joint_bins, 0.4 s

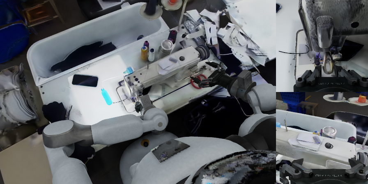R joints -120 73 72 136 20 -31 -37, 310 -342 261, 81 21 -55, 27 -96 4, 102. L joints 17 -74 76 -105 -106 -13 -83, 342 -57 54, 52 -4 -85, -7 -100 0, 29. Camera 126 62 1015, 27 -13 -95, -45 -89 0

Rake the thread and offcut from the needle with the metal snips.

128 128 128 128 128 128 128 255 122 120 133 130 119 130 132 0
